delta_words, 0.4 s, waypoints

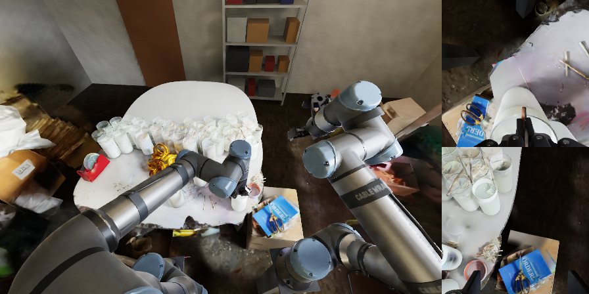R 313 506 509, -4 89 45, 100 0 9, 88. L 55 746 394, 0 100 0, -80 0 60, 5. Camera 925, -2 73 68, 100 2 0

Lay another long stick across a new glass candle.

L down 5 near 1 tipaway 0 close 5
